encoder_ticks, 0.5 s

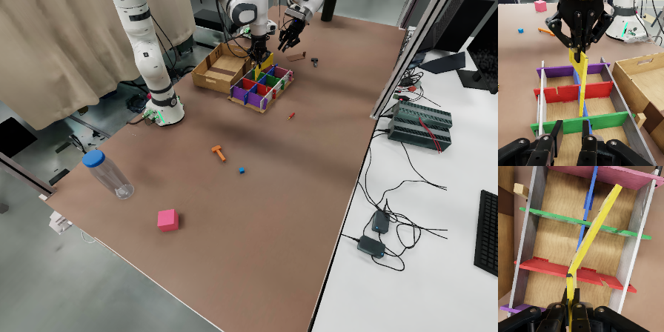R joints 49 3 2 -132 1 137 -49, 328 -117 182, 1 3 -100, 99 17 2, 7. L joints -12 13 -25 -128 -70 131 122, 382 63 207, -25 -76 -60, -96 27 6, 26. Camera 852 -1152 858, -30 50 -81, 88 48 -2
2605,2080,2065,548,2055,3604,1492,7,1915,2192,1761,596,1247,3543,3439,26

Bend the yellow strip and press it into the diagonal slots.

2604,2170,2062,602,2039,3614,1488,0,1875,2244,1753,631,1284,3603,3458,26
